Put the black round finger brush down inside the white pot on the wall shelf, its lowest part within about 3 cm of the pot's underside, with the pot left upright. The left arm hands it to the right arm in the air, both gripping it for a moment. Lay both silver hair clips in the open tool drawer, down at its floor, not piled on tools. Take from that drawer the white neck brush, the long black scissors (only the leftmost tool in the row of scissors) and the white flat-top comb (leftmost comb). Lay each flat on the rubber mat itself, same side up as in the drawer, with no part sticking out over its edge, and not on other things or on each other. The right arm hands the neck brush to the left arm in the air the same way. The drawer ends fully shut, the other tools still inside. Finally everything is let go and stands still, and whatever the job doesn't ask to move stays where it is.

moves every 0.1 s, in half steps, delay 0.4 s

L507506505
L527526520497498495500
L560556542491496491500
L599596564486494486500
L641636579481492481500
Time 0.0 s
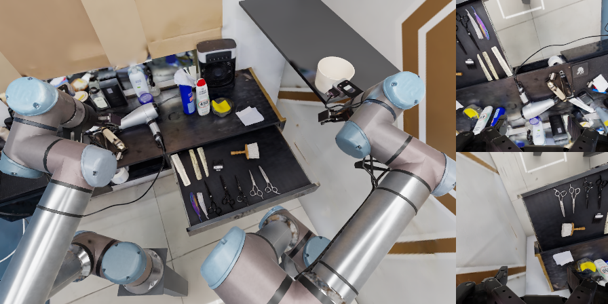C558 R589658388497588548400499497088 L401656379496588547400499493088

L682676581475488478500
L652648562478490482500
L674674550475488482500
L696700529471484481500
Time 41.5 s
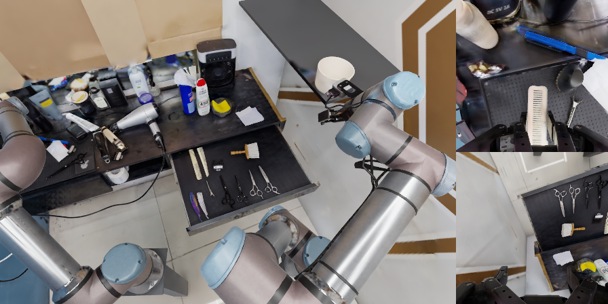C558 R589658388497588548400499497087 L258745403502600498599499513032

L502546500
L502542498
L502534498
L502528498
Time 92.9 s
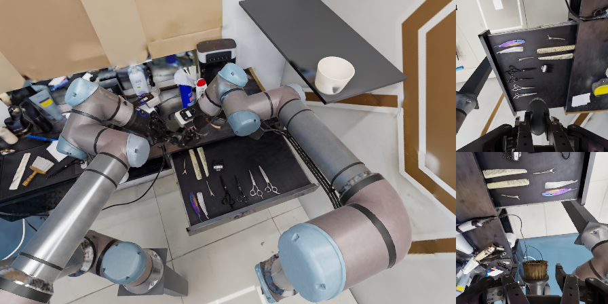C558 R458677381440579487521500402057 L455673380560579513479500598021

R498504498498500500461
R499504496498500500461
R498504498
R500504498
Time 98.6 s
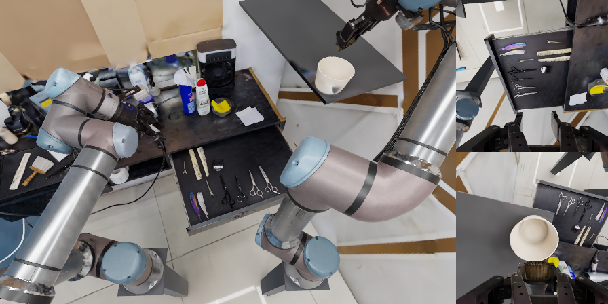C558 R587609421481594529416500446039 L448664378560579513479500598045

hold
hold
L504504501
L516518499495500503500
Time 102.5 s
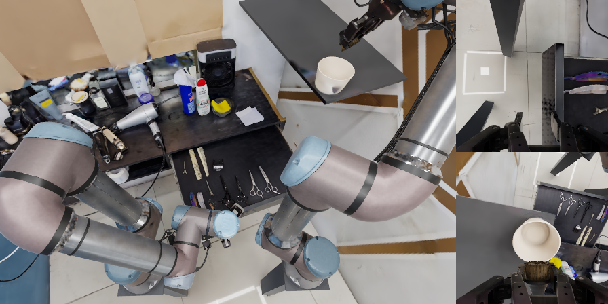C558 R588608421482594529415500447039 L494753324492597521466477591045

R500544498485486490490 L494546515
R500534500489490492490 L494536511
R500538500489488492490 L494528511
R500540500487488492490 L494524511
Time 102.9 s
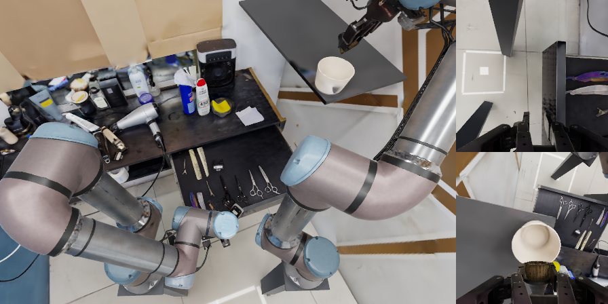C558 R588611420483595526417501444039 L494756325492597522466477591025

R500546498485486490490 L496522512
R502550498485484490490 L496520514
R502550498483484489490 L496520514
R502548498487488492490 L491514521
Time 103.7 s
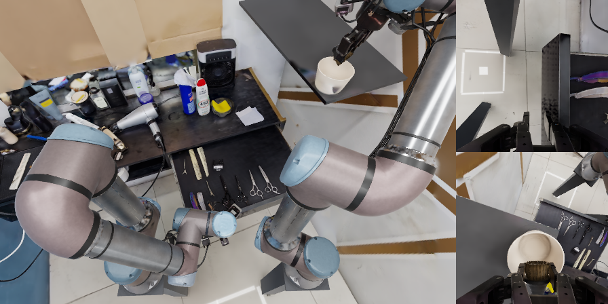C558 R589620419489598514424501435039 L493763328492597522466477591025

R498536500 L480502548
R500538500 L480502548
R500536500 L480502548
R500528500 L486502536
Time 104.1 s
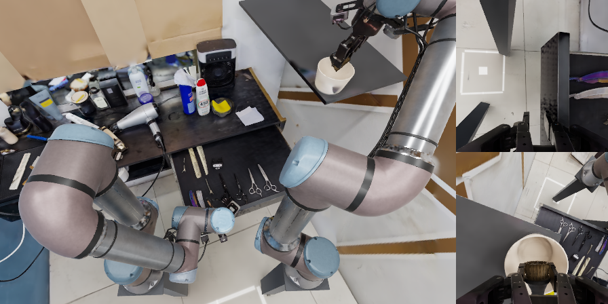C558 R589626419490599510426500433039 L491764332493597522466477591025

R500526500 L486502538
R500524500 L486500538
R500524500 L485500542
R500526500 L485500544
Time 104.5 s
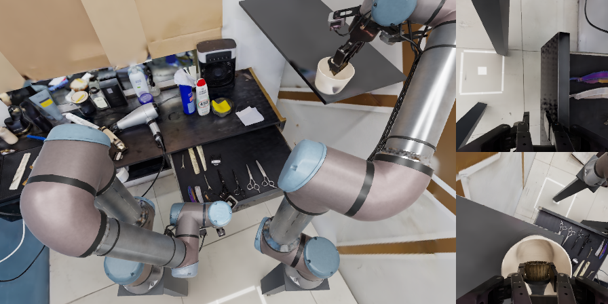C558 R589630419490599510426500433039 L489765337493597522466477591025

R500526500 L483500546
R500526500 L482500548
R500526500 L482500548
R500526500 L482500548
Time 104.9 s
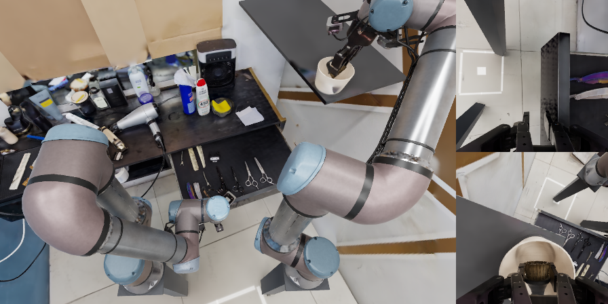C558 R589633419490599510426500433039 L487765342492597522466477591025

R500520500 L486500536
R500516500 L488500537
R500512500 L486500538
R500508500 L485500542
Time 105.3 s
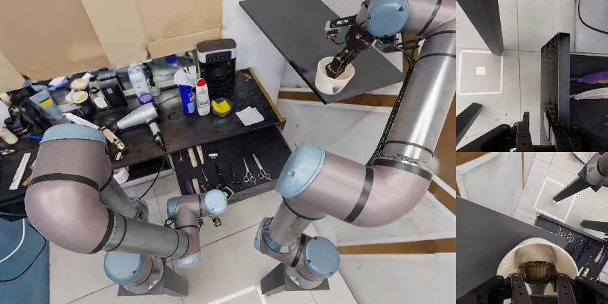C558 R589636419490599510426500433039 L485765347492597522466477591025

R500508500 L485500546
R500508500 L485500546
R500508500 L482500548
R500508500 L482500548
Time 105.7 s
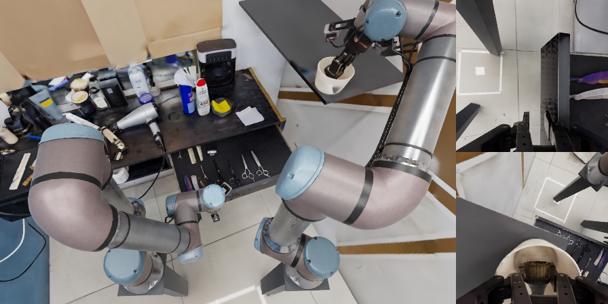C558 R589638419490599510426500433039 L483765351492597522466477591025

R500506500 L482500548
R500506500 L486500538
R500504500500500500514 L486500538
R500502500500500500510 L486500538
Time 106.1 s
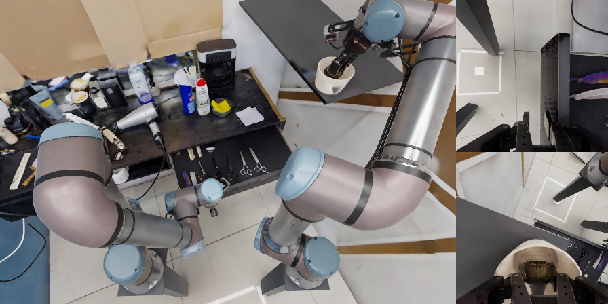C558 R589639419490599510426500433039 L481765357492597522466477591025

R500502500500500500510 L485500542
R500500500500500500510 L485500544
R500500500500500500505 L485500546
L484500548
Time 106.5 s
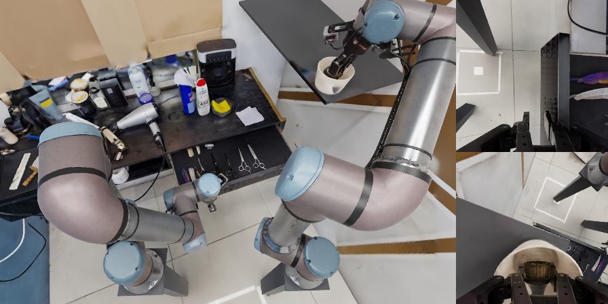C558 R589639419490599510426500433039 L479765362492597522466477591025

L482500548
L482500548
L486500536
R500492500 L486500536
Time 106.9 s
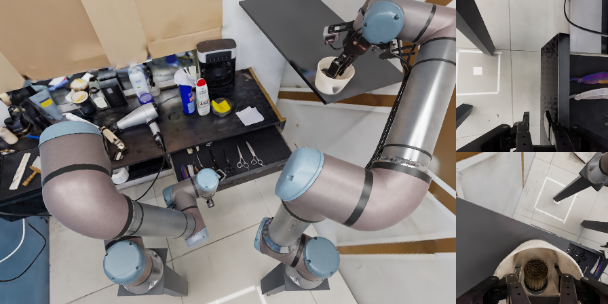C558 R589639419490599510426500433049 L478766367492597522466477591025

R500484500 L486500538
R500478500 L485500542
R500474502 L485500544
R500472502 L485502546
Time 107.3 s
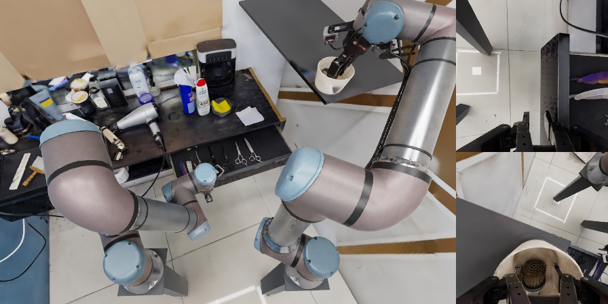C558 R589639419490599510426500433049 L475766372492597522466477591025

R500470502 L484502548
R500470502 L482502548
R500470502 L482500548
R500478502 L486500536
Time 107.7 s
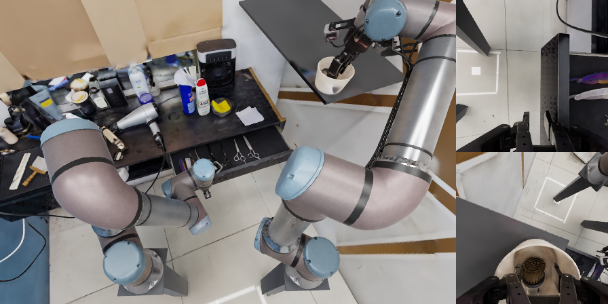C558 R589637419490599510426500433049 L474766377492597522466477591025

R500476502 L486500536
R500474500 L486500538
R500472500 L485500542
R500468500 L485500544
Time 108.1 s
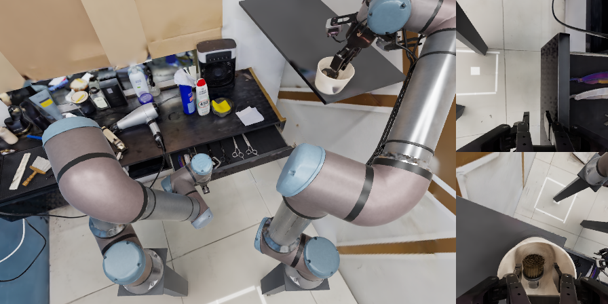C558 R589633419490599510426500433049 L472766382492597522466477591025

R500466502 L483500546
R500466502 L482500548
R502466502 L482500548
R500466502 L482500548
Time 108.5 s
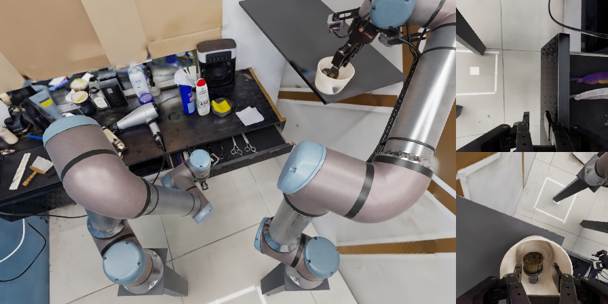C558 R589630419490599510426500433049 L470766386492597522466477591025

R500474502 L486500538
R500482502 L486500538
R500490500 L486500538
R500496500 L485500542
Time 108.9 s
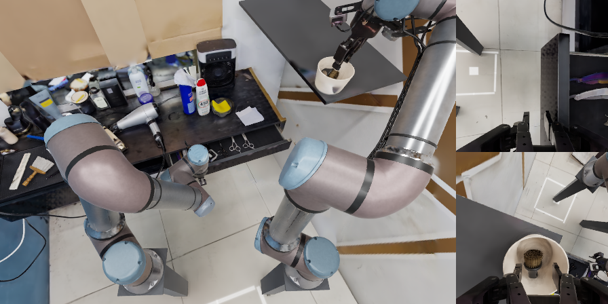C558 R589626419490599510426500433049 L468767392492597522466477591025

L485500544
L483500546
L482500548
L482500548
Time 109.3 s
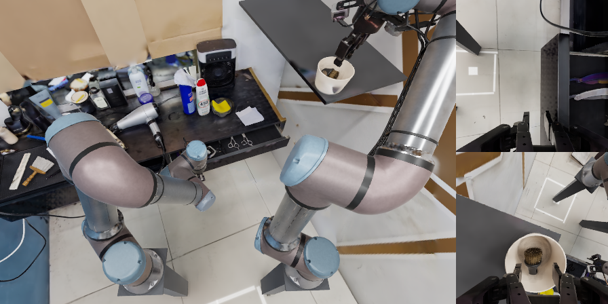C558 R589623419490599510426500433049 L466767396492597522466477591025

L482500548
L486500536
L486500534
L489500533
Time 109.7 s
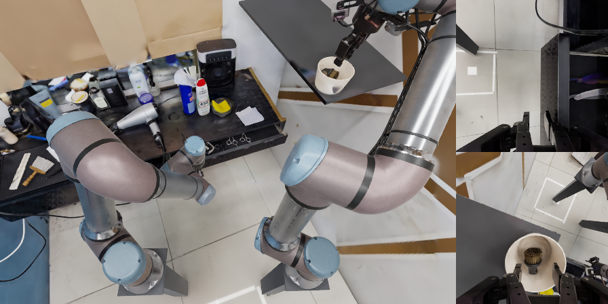C558 R589623419490599510426500433049 L464767402492597522466477591025

L489500533
L489500533
L489500531
L489500529
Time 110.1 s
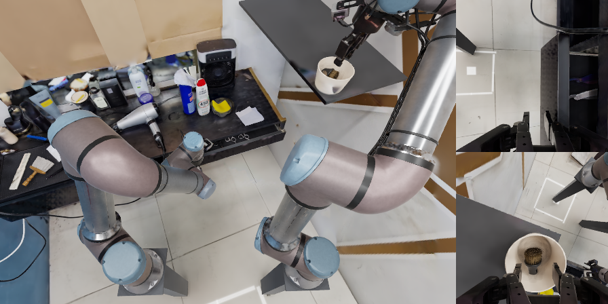C558 R589623419490599510426500433049 L462767407492597522466477591025

L490500525
L490500523
L491500521
L493500519
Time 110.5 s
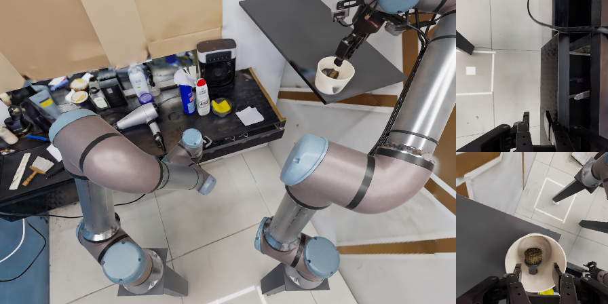C558 R589623419490599510426500433049 L461767410492597522466477591025

L493500517
L494500515
L494500515
L496500514
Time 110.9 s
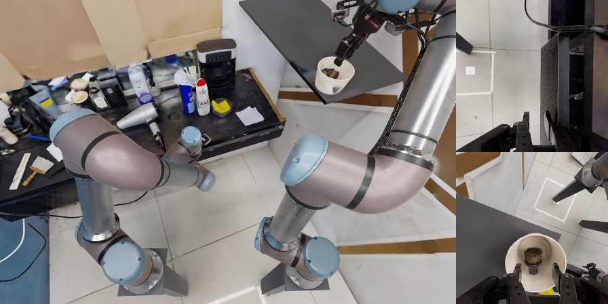C558 R589623419490599510426500433049 L460767413492597522466477591025

L496500512
L496500512
L496500510
L496500510
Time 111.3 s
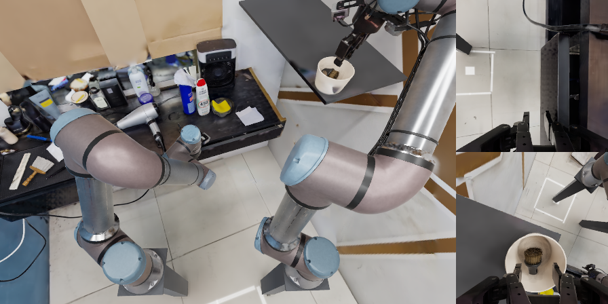C558 R589623419490599510426500433049 L459767415492597522466477591025

L496498510
L496498510
L496498510
L496500510
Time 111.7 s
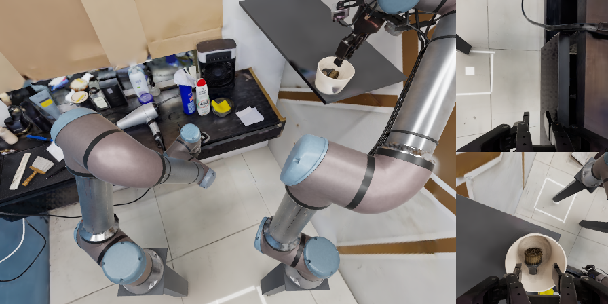C558 R589623419490599510426500433049 L459767416492597522466477591025

L496500510
L496500510
L496500510
L497500508
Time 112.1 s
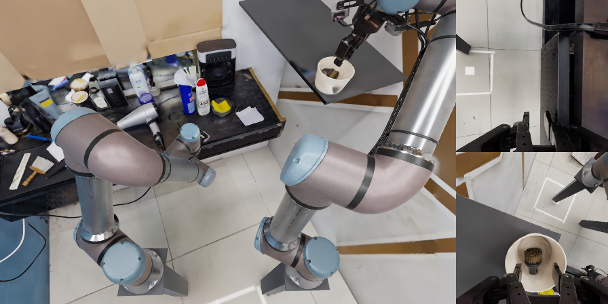C558 R589623419490599510426500433049 L459767417492597522466477591025

L497498506
L497498504
L497498504
L497498504
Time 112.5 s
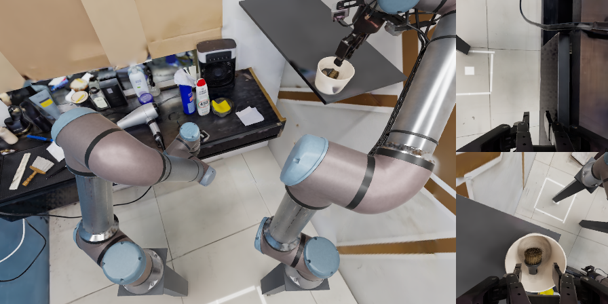C558 R589623419490599510426500433049 L458767418492597522466477591025

L497498504
L497498504
L497498504
L497498504
L497498504
L497498504
L497498504
L497498504
L500488498
L504478490
L507470483
L510462477
L510462473
L511460471
L511460471
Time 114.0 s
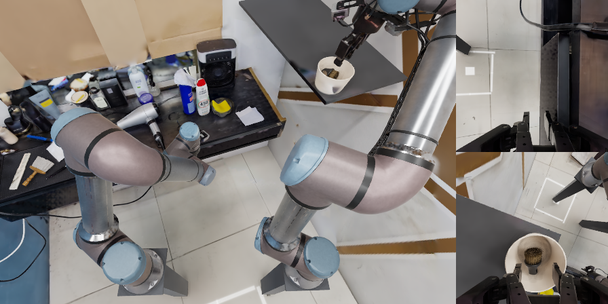C558 R589623419490599510426500433049 L458767417492597522466477591025

L510468477
L506476485
L504484490
L501490496
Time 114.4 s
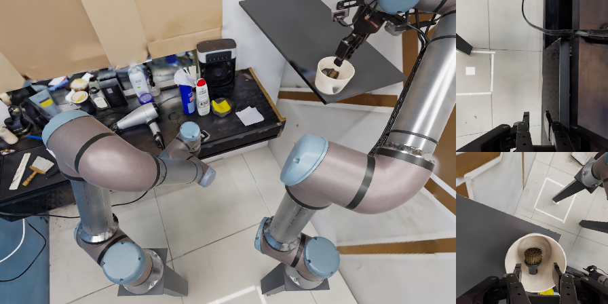C558 R589623419490599510426500433049 L459763414492597522466477591025

L500494498
hold
hold
hold
